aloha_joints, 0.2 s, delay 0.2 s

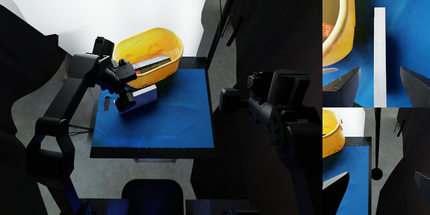R joints 0 69 73 -44 1 1, 351 -251 273, 77 -2 -64, -2 -100 0, 85. L joints -10 115 105 -64 20 52, 430 117 135, 19 -38 -90, -90 -43 -1, 50. Camera 67 -3 762, 43 0 -90, 1 -100 0
[-0.166, 2.013, 1.829, -1.112, 0.354, 0.910, 0.59, 0.007, 1.208, 1.277, -0.761, 0.020, 0.015, 0.99]

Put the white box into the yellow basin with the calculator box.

[-0.170, 2.019, 1.819, -1.101, 0.354, 0.909, 0.59, 0.007, 1.208, 1.277, -0.761, 0.020, 0.015, 0.99]
